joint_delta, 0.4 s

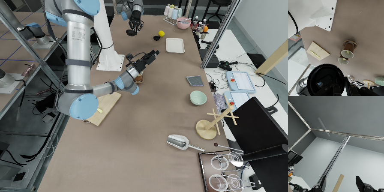R joints 30 -93 100 49 55 334, 452 -387 435, 73 55 41, 32 -80 50, 75. L joints -27 -116 -121 -130 -118 -207, 277 5 336, -4 -77 -63, 91 23 -34, 17. Camera 413 -1070 914, -3 57 -82, 100 6 1

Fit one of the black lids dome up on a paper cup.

R500500500500500500499 L497495480399477396483
